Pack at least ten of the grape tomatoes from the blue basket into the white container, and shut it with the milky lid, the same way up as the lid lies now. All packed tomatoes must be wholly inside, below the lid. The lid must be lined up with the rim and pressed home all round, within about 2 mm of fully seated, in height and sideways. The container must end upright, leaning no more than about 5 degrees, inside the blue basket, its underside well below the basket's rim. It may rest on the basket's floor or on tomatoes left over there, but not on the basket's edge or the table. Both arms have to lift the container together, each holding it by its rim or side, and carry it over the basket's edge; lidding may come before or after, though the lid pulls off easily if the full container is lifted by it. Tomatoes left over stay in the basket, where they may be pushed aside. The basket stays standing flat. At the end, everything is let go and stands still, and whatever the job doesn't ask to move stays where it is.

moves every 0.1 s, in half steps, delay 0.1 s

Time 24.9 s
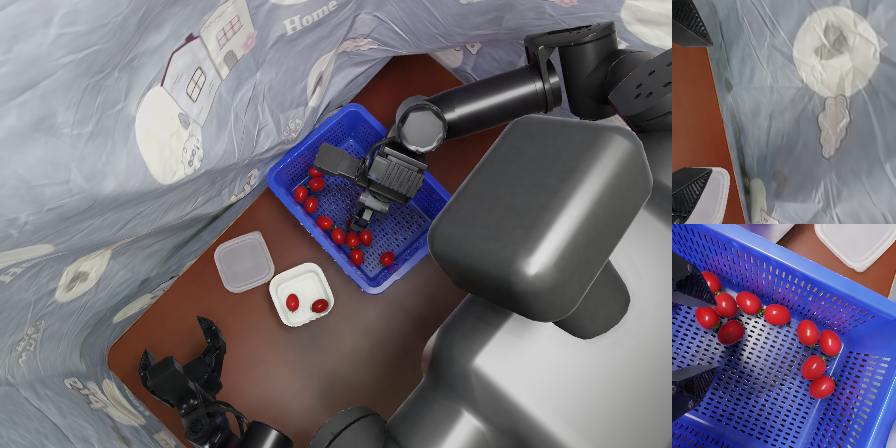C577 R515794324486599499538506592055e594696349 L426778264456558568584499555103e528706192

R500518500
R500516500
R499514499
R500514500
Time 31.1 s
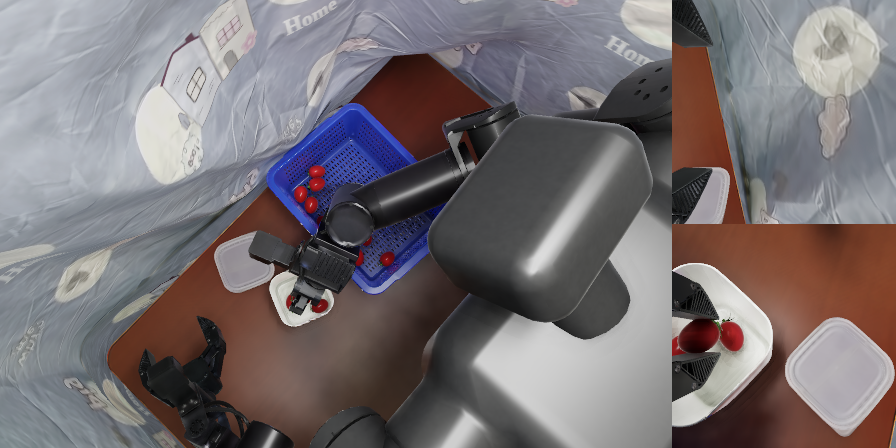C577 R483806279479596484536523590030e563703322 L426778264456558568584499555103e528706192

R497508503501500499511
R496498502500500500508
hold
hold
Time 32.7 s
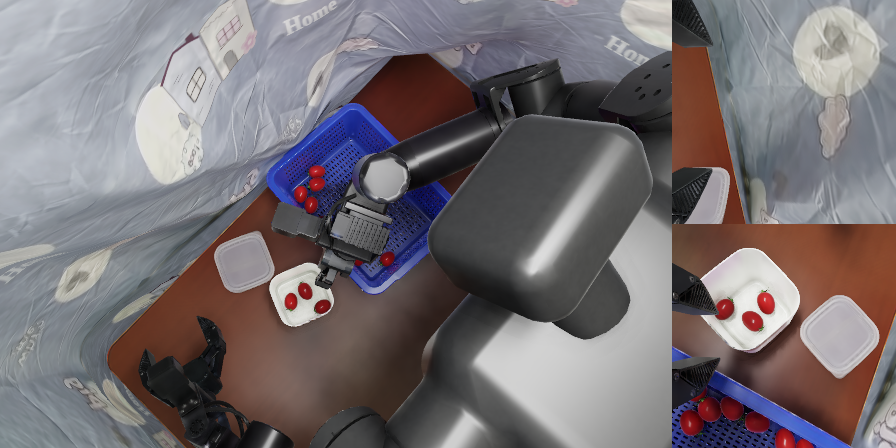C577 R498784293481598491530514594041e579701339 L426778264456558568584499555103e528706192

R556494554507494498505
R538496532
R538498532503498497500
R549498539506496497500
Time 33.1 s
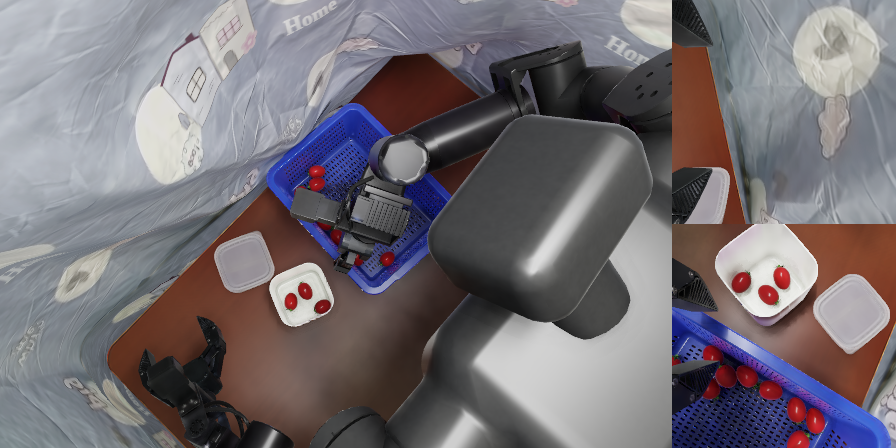C577 R506783301483598494527511596046e586699344 L426778264456558568584499555103e528706192

R559502554506496497500
R538500535
R531520531506498497500
R533538530507494498500
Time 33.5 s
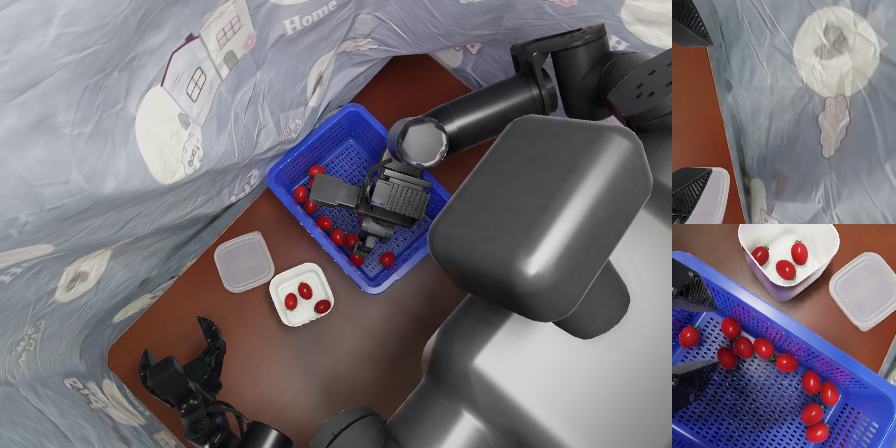C577 R514783309484599497525507597046e593696349 L426778264456558568584499555103e528706192

R541546532506494497500
R532532521
R517532508
R507534501
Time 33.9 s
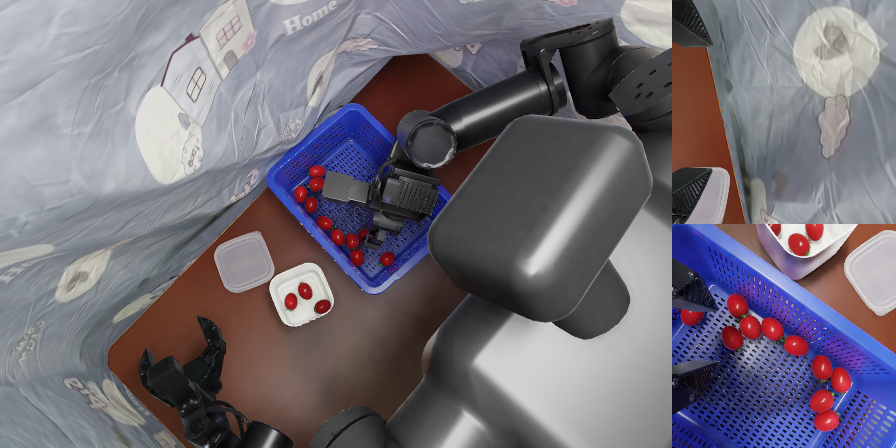C577 R519790315485599499522504597046e595695350 L426778264456558568584499555103e528706192

R506532497
R503526497e498512485
R504522496e498512485
R503518494
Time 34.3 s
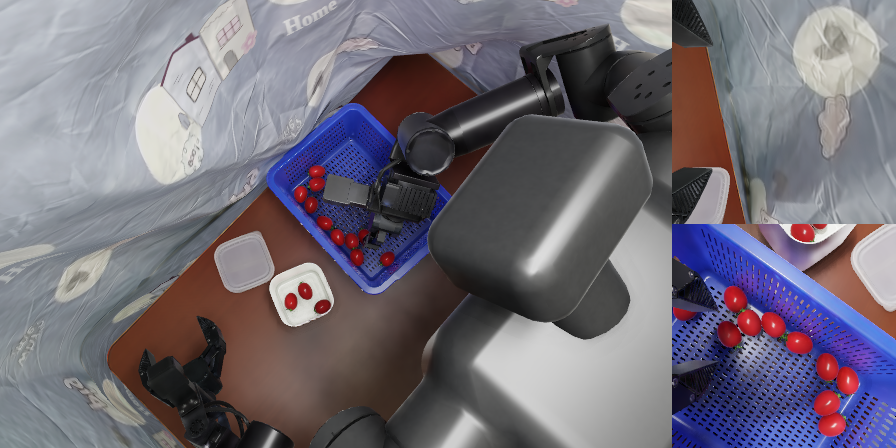C577 R520796315485599500522504598046e595697348 L426778264456558568584499555103e528706192

R503516497
R503516497
R503516497
R501514496
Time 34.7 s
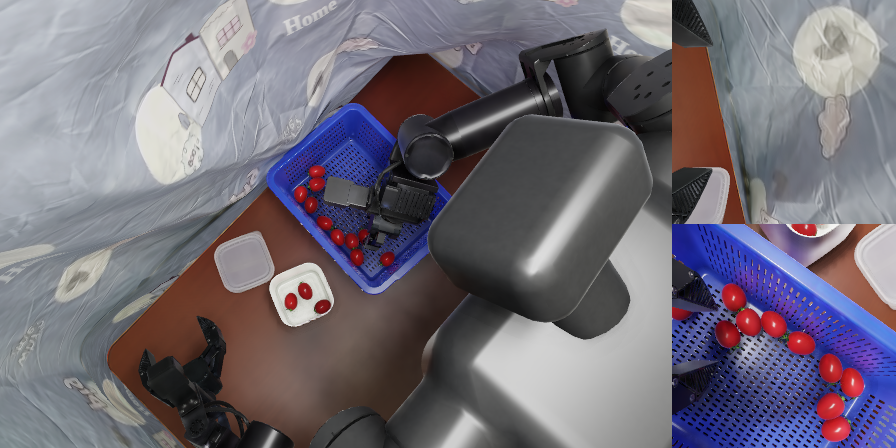C577 R520799315485599500522504597046e594697347 L426778264456558568584499555103e528706192

R501508496
R503502497
hold
hold
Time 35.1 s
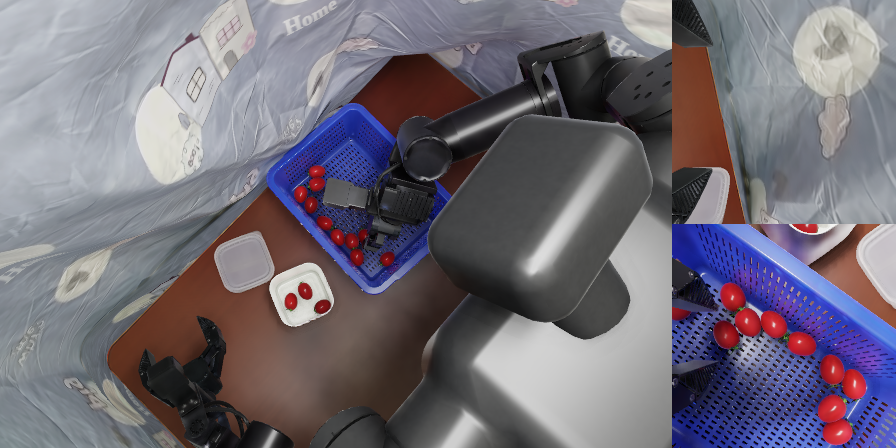C577 R520800315485599499522504597046e594698346 L426778264456558568584499555103e528706192

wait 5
R500524500501500499506
R500544503501500499506
R500538500500500500505
R499530501
R496528499
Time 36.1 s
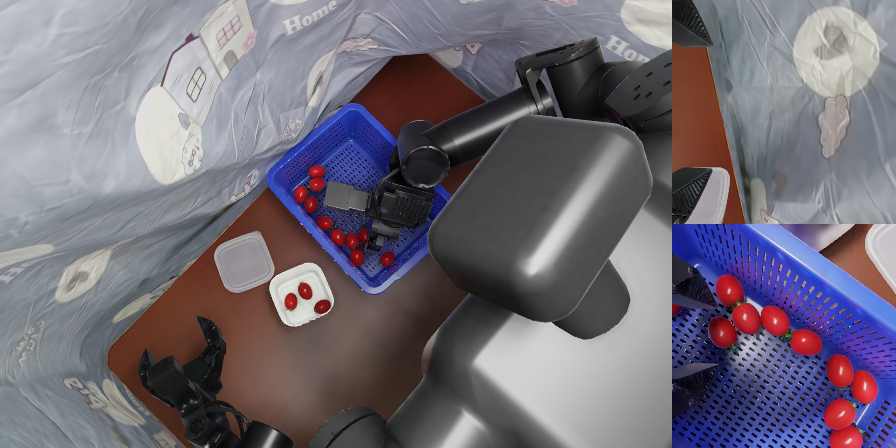C577 R520807315486599500522504597052e592699345 L426778264456558568584499555103e528706192

R496526499
R496520499
R496516502
R494514500
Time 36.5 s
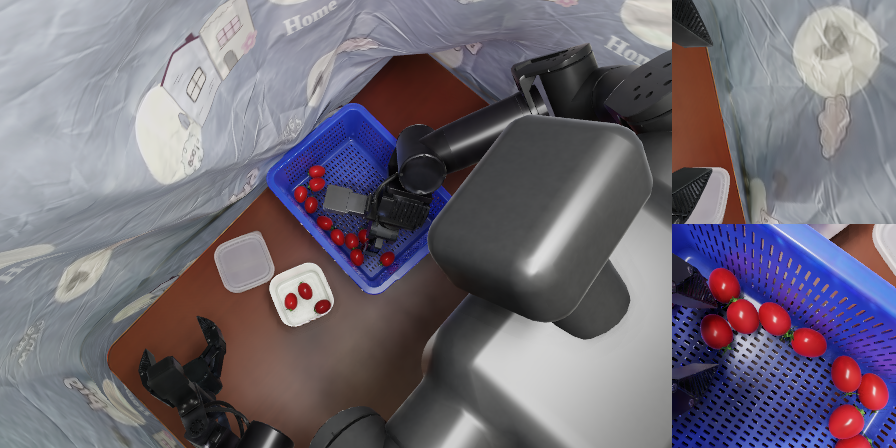C577 R520812315486599500522504597052e591700343 L426778264456558568584499555103e528706192

R494514500
R493512502
R493512502
R493506502
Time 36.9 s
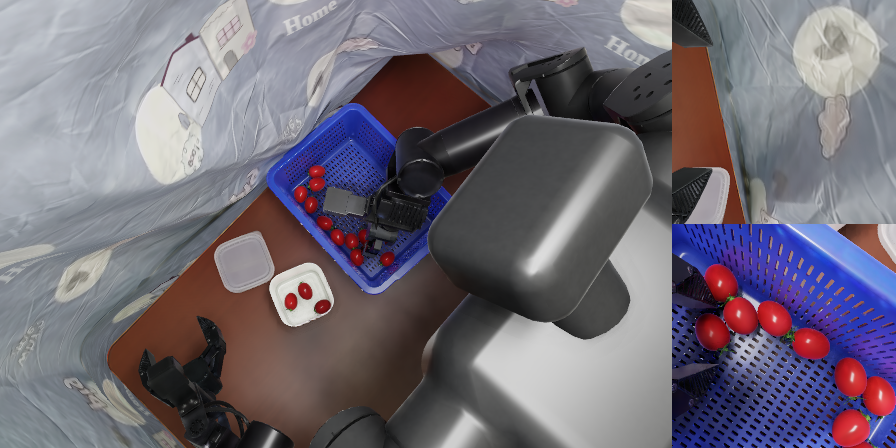C577 R520815315486599499522504597052e589701342 L426778264456558568584499555103e528706192

R494502500500500500467
R494500500500500500467
R494498500500498500475
R496498502500498500487
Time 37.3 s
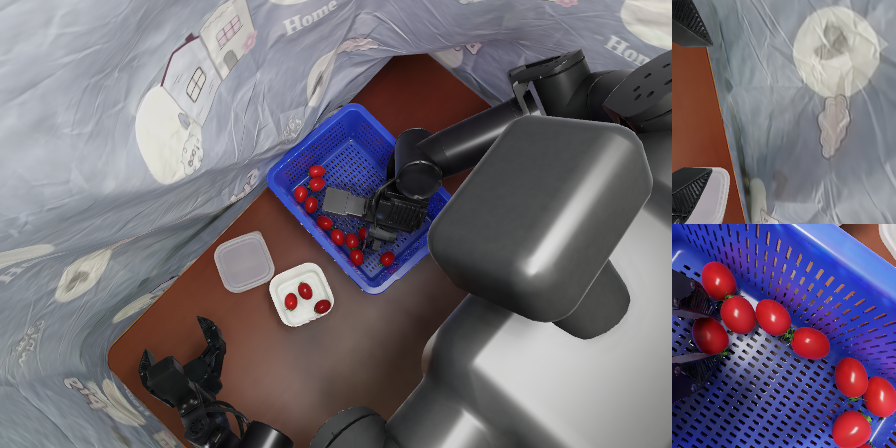C577 R520816315486599499522504597032e589701342 L426778264456558568584499555103e528706192

R496498502500500500487
R497500500500500500487
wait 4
R501462501
R503426500
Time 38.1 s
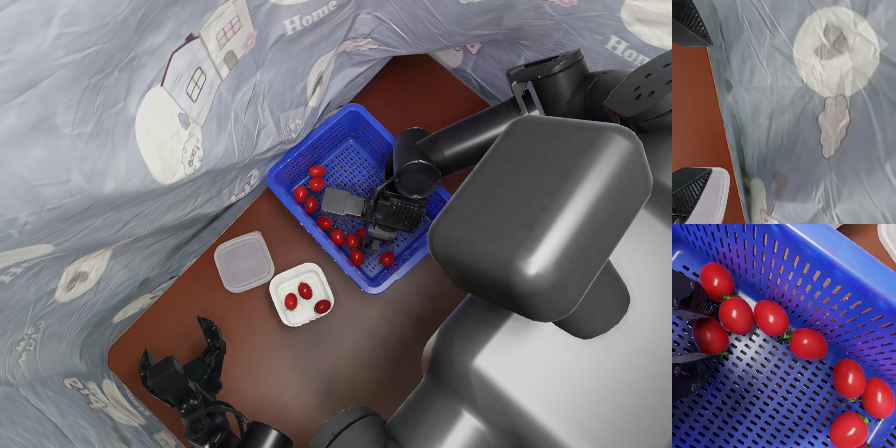C577 R519814315487599499522504598032e589700342 L426778264456558568584499555103e528706192

R500402503499504504490
R501394501497506506490
R491398486497508506490
R477404471497508506490e518502495
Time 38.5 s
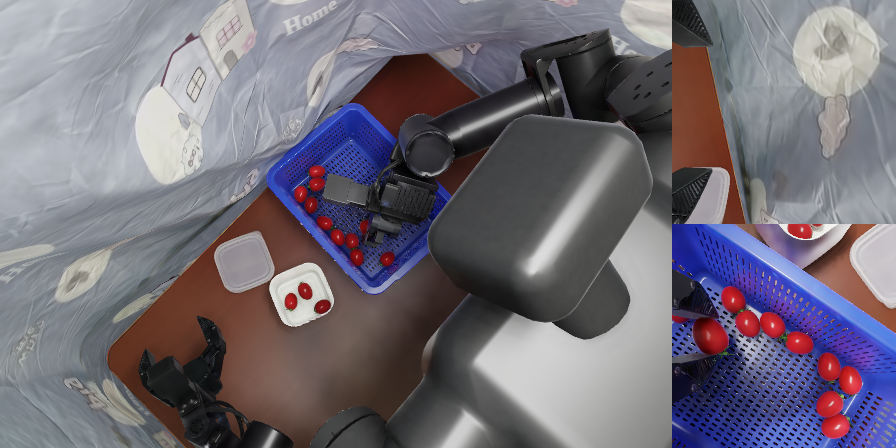C577 R519795314485599499525505597032e595697347 L426778264456558568584499555103e528706192

R463436455495506506490
R454470447495504506490
R453484444496504504490
R453494444496504502490
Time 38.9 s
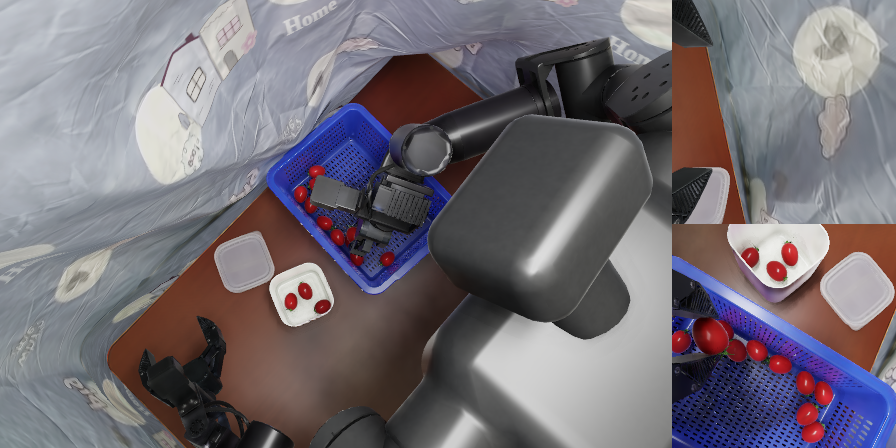C577 R511783307480598498529508596032e593700344 L426778264456558568584499555103e528706192

R453504441496504502490
R451508444497504503490
R451512447497504503490
R451516447497504503490e460518452
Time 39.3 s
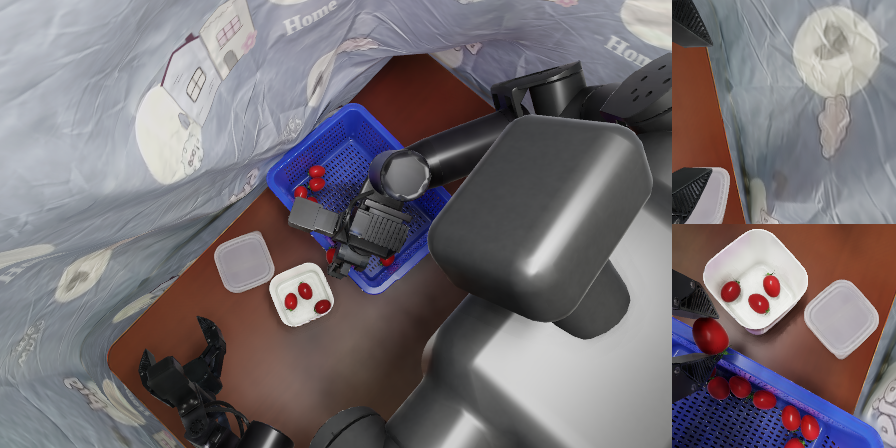C577 R501784296479598497531510594032e585703336 L426778264456558568584499555103e528706192

R451516447497506503490e460514452
R457528450496506502490
R460542455496504502490
R460546464497504500490
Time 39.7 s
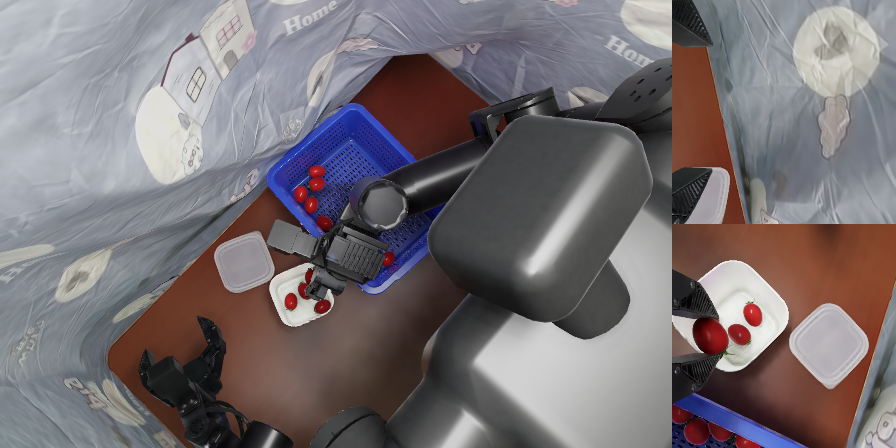C577 R491789286476597496534513593032e577706328 L426778264456558568584499555103e528706192

R468554473499504501490
R474562484
R484566491500502500490
R486556495
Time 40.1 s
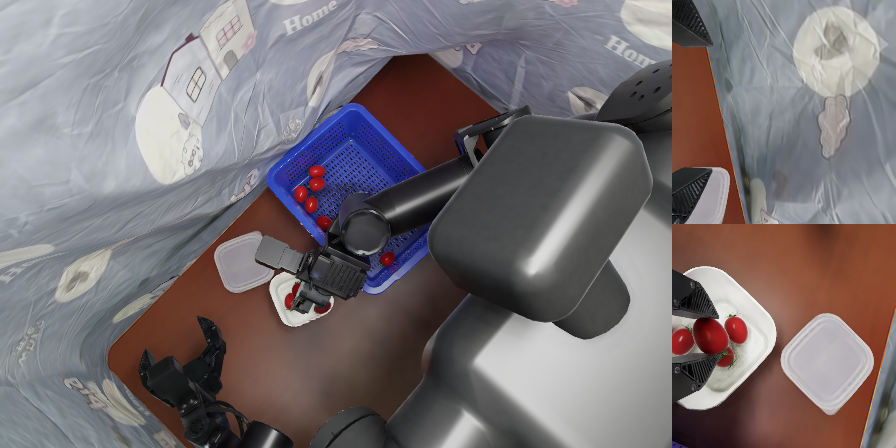C577 R484800281474597495536514592032e569706321 L426778264456558568584499555103e528706192

R490552496
R494530500500500500514e476492494
R499508499500500500511e489494503
R499502504500500500508
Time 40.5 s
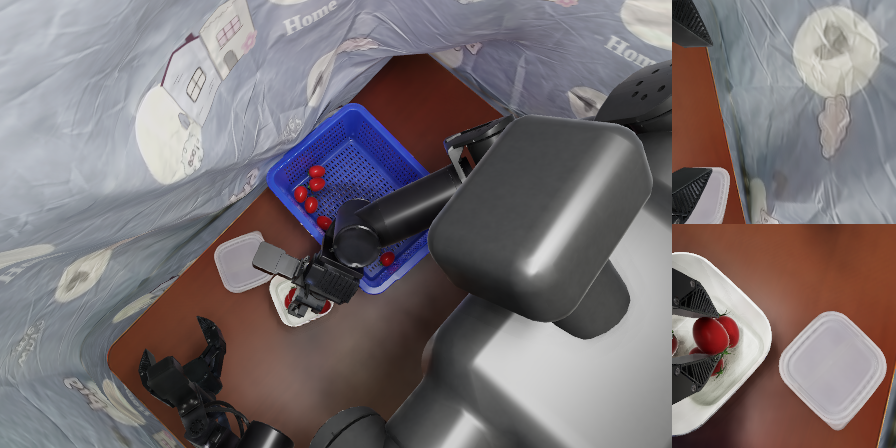C577 R482808280474596495537515592037e565705318 L426778264456558568584499555103e528706192

R503504503
hold
hold
hold
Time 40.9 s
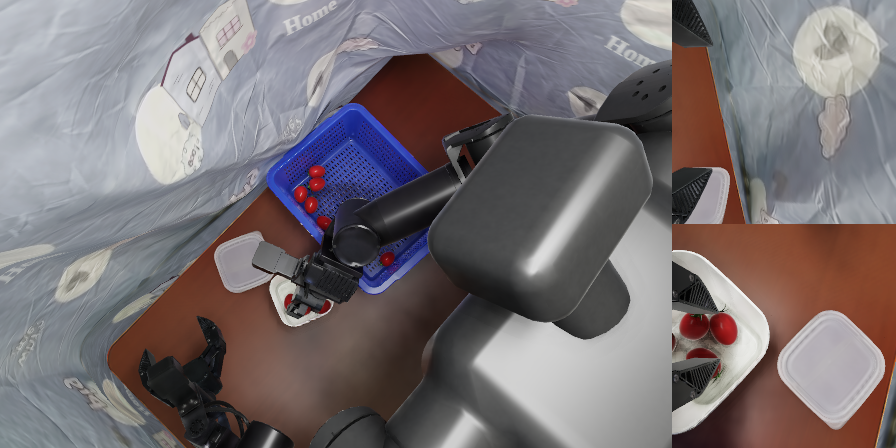C577 R482808281474596495537515592042e564705319 L426778264456558568584499555103e528706192

R504460501501502499500
R509420502501504499500
R509402519500516500500
R517404540501528499500
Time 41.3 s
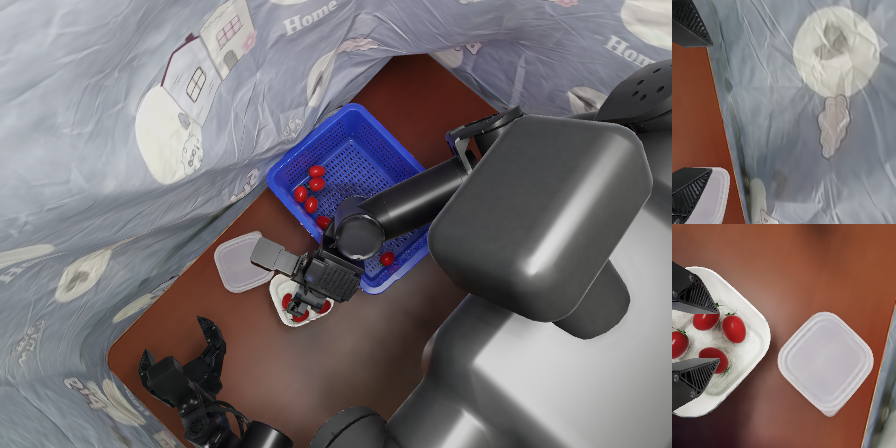C577 R483798282476597497540513591042e568705322 L426778264456558568584499555103e528706192

R518434554501526499500
R517464559500522500500
R522478568501520499500
R516488545499514499500e521494527
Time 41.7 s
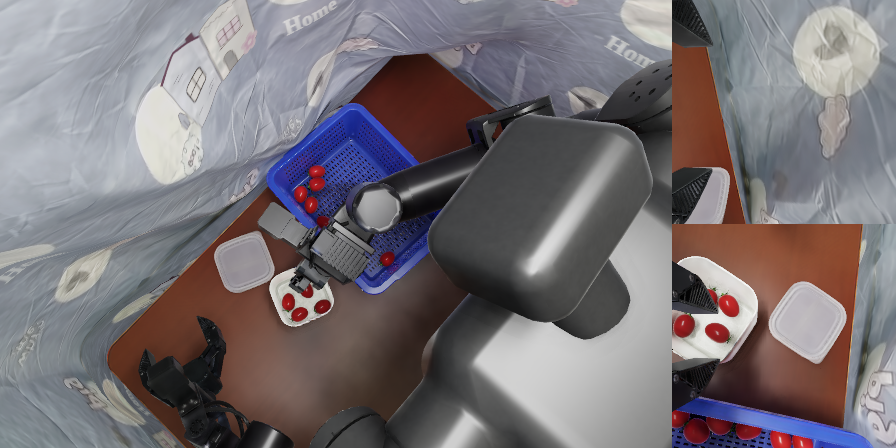C577 R487785293476597502555512582042e577706326 L426778264456558568584499555103e528706192

R512494546500514500507e518494527
R514494562503516500507
R519492574504520498505
R515496549501514499500
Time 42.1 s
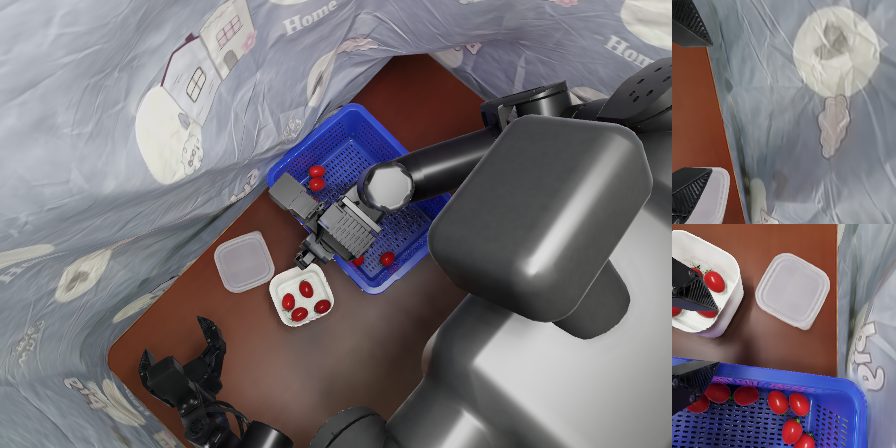C577 R490784305477597505564511576048e582705331 L426778264456558568584499555103e528706192

R516496547501512499505
R518496560503516500505
R521496575503520500500
R516498547501514499500
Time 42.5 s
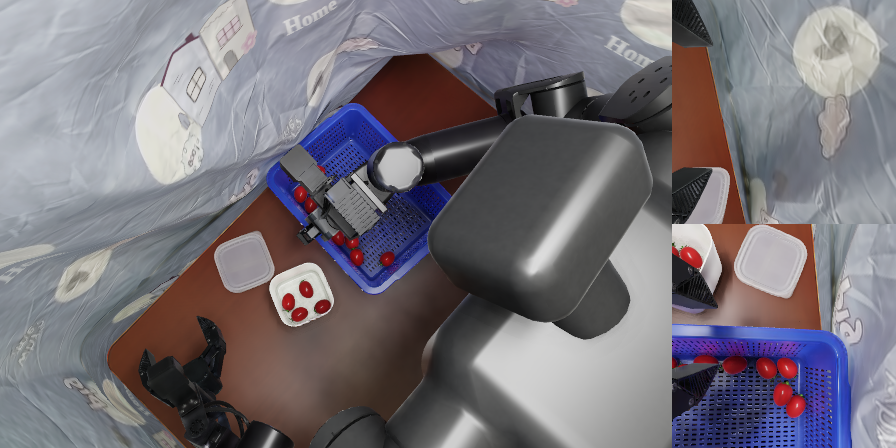C577 R493783316478597509572510568052e587704335 L426778264456558568584499555103e528706192

R515500549503514500500
R515502557501518501500
R521504575503520500500
R514502548500514500500
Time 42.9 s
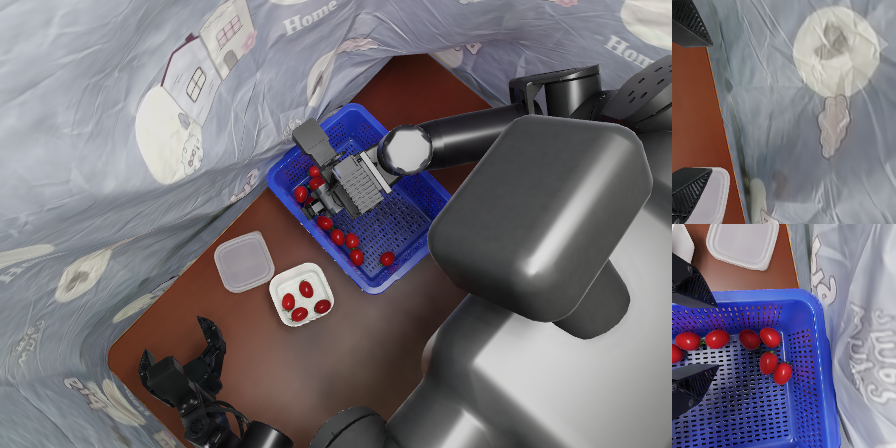C577 R495782328479597513580509560053e591703337 L426778264456558568584499555103e528706192

R506522541500514500500
R505540545501518501500
R507544549503518500500
R504532531501512499500
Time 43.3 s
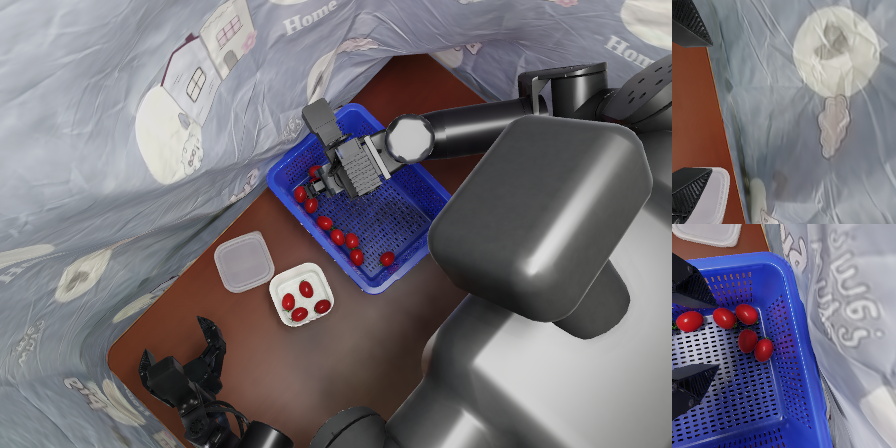C577 R497787338480597517586509550053e592703338 L426778264456558568584499555103e528706192

R498530517500506500500
R492530509
R495530506
R494524503
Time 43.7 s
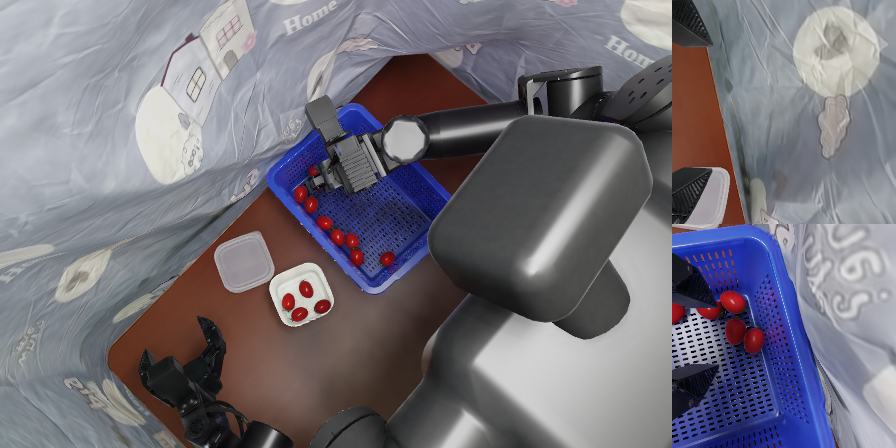C577 R497794342481597517588509547053e590704337 L426778264456558568584499555103e528706192

R494518503
R494514503
R494514503
R496514502
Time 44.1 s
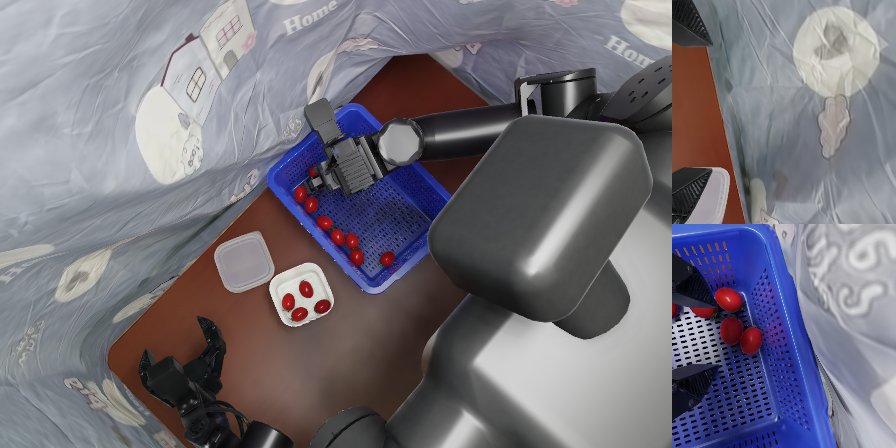C577 R496798342481597517588509547053e588704336 L426778264456558568584499555103e528706192

R496512502
R496512502
R496506502
hold
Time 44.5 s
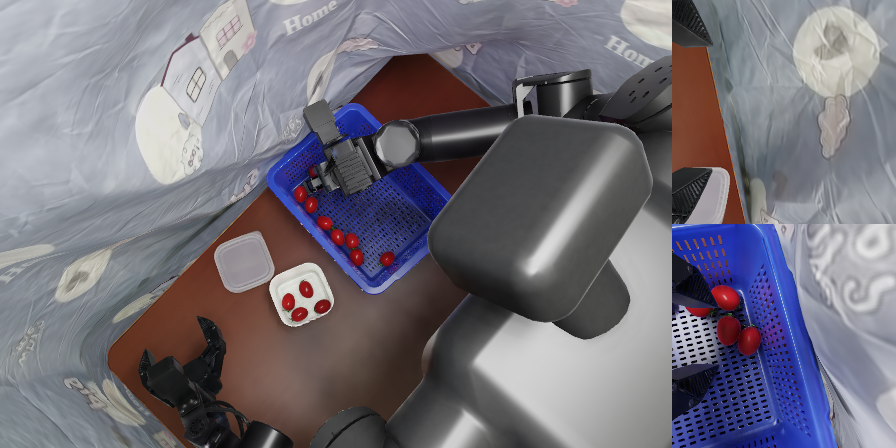C577 R496800343481597517588509547053e587704336 L426778264456558568584499555103e528706192

hold
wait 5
R494524503
R489542506
R492536503
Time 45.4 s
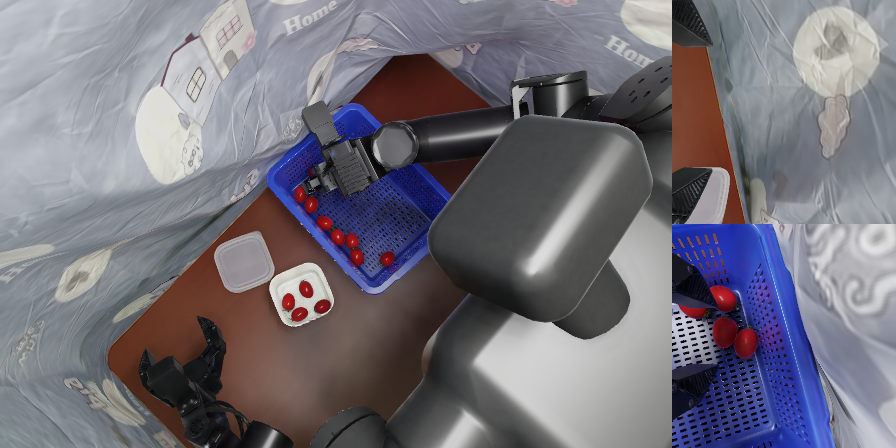C577 R494803343480597517588509547053e585704335 L426778264456558568584499555103e528706192

R493528505
R495526506
R496524504
R496520504
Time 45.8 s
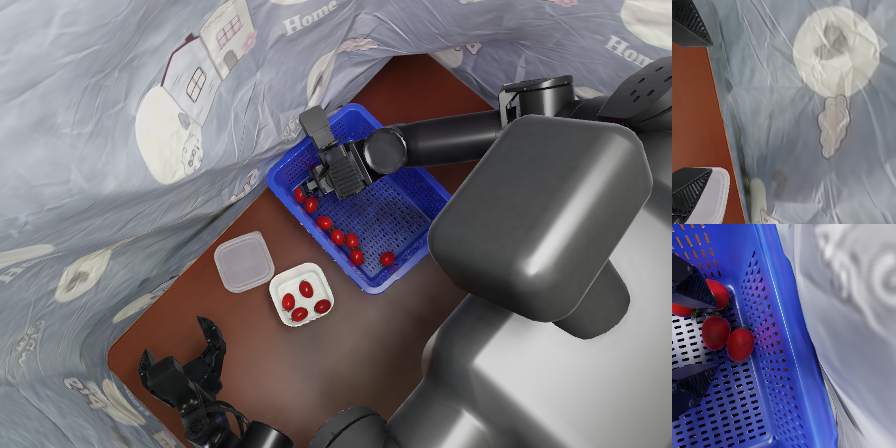C577 R493809344481597517588509547053e580704333 L426778264456558568584499555103e528706192

R497516503
R497514503
R497514503
R496512502
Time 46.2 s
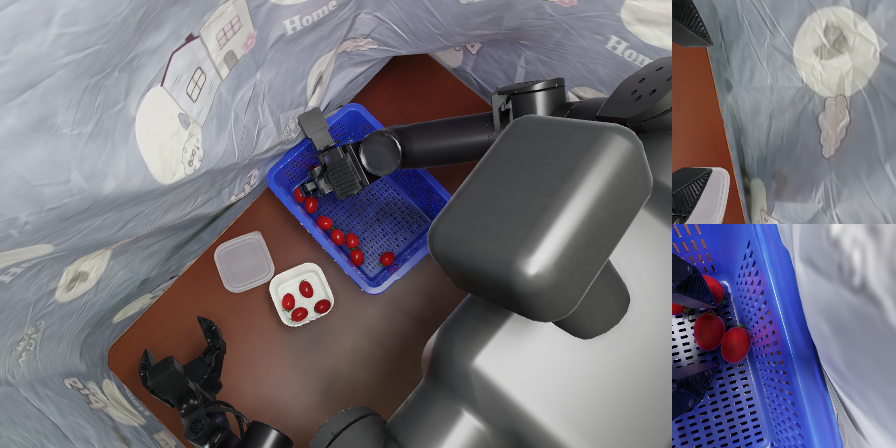C577 R492813345481597517588509547053e578704332 L426778264456558568584499555103e528706192

R497512503
R497508500
R499502501500500500466
R499500501500500500466e496496510
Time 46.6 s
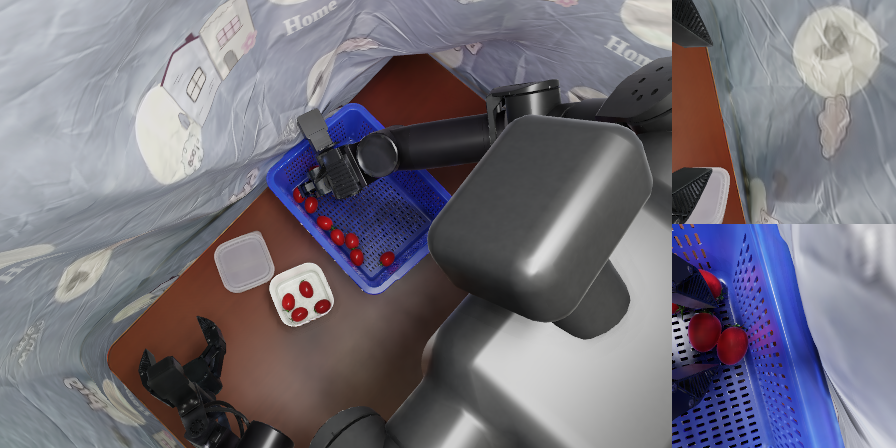C577 R492815345481597518588509547049e576704332 L426778264456558568584499555103e528706192

R500500500500500500475e498496509
R502500504503500500486
R503500503500500500486
R501500499500500500486
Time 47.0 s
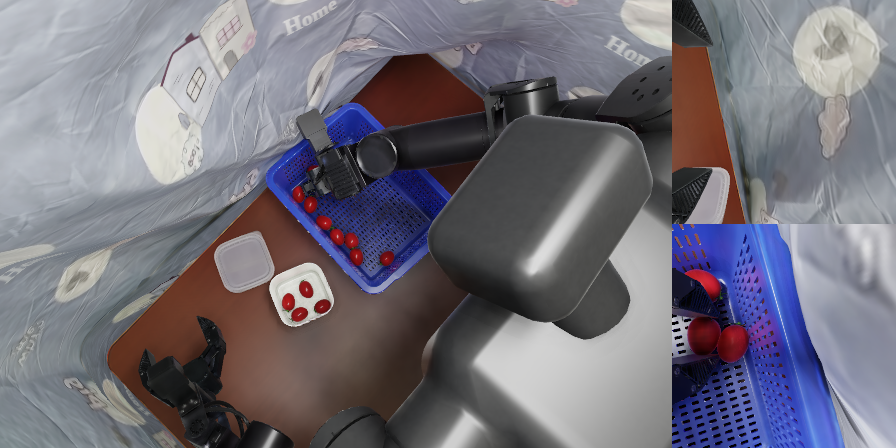C577 R492815345481596518588509547034e575704332 L426778264456558568584499555103e528706192

hold
hold
hold
hold
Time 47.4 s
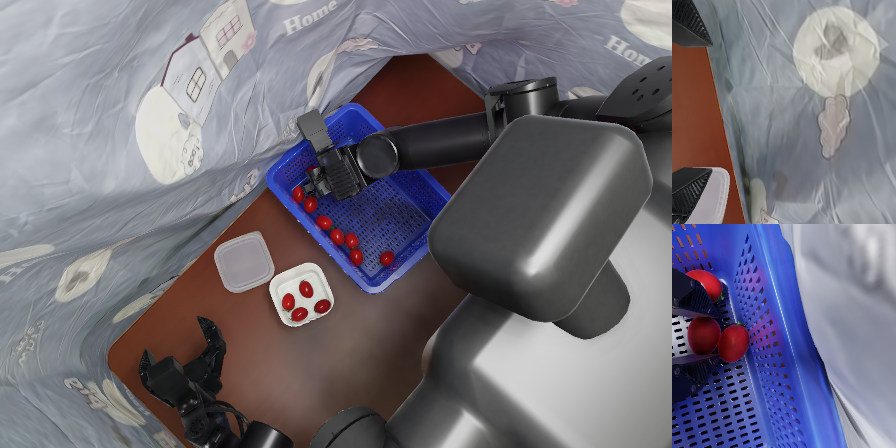C577 R492815345481596518588509547034e576704333 L426778264456558568584499555103e528706192

hold
R503462500
R506424497499498499490
R505400491494486500490
R505392488493478499490
R500396473493476499490
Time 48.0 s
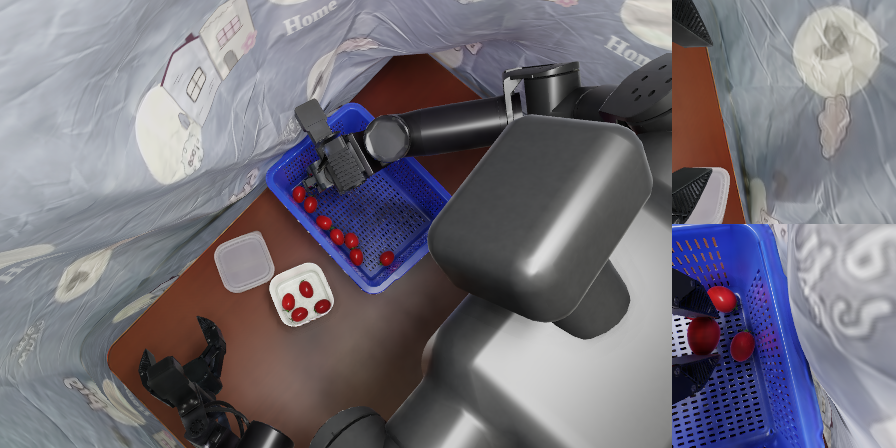C577 R494799343482597514585508552034e583702339 L426778264456558568584499555103e528706192

R489400455494474500490
R489438438496478502490
R488470435496482502490e497508486
R494488424494482500490
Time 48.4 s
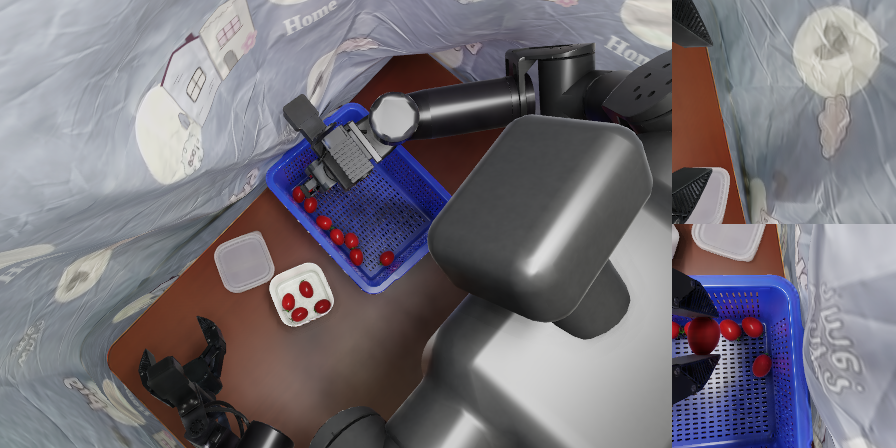C577 R493783334481598508576510565034e586700343 L426778264456558568584499555103e528706192

R495494449496490502490
R496502451497490500490
R496506436496486499490
R493508418494482500490
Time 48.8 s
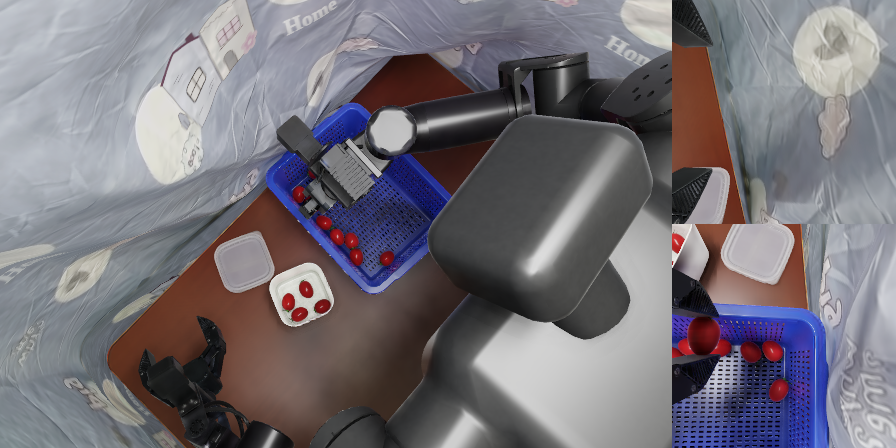C577 R491782323480598503570512571034e585701340 L426778264456558568584499555103e528706192

R495506449497488500490
R496506448496488499490
R493506437496486499490
R489506423496484502490
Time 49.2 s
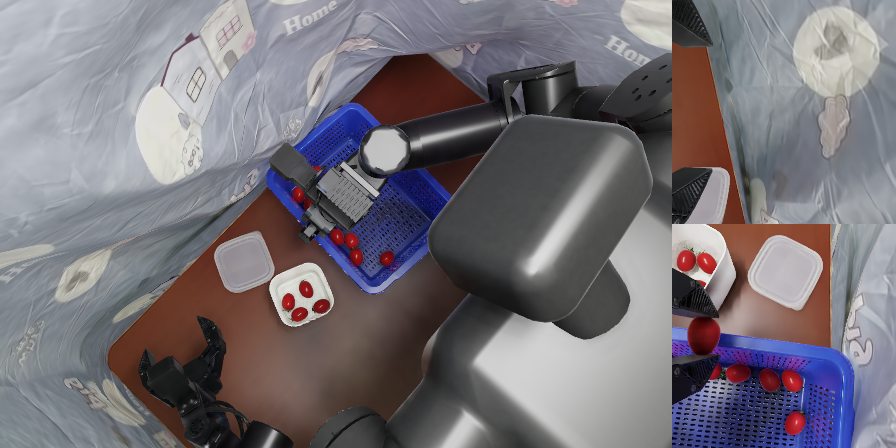C577 R490784311480598499562513577034e582703337 L426778264456558568584499555103e528706192

R492504449496490502490
R495508449496488502490
R493514437496484502490
R489514423494482500490
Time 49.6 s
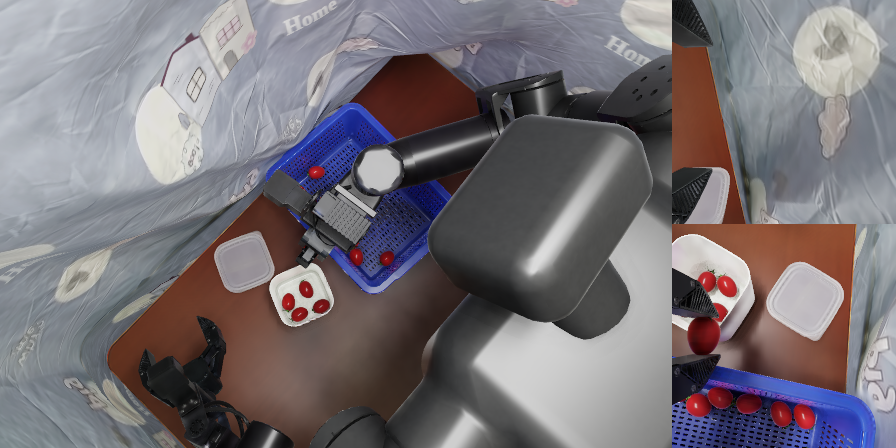C577 R489785299480598494555516582034e578704334 L426778264456558568584499555103e528706192

R492508452497490500490
R490522461499490501490
R486540452496486502490e466494490
R486546441496482502490e457492485
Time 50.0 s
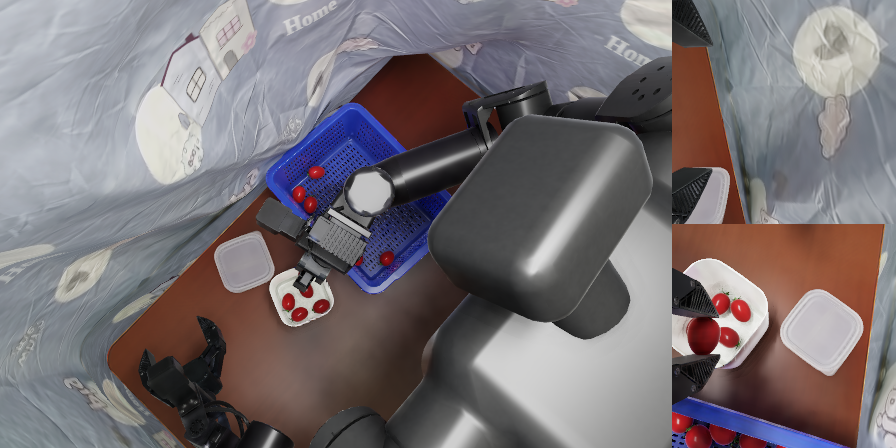C577 R487789289479597490547519586034e573704330 L426778264456558568584499555103e528706192

R490528469499490501490
R491536481499492501490
R487556485499490501490
R486566482497490500490
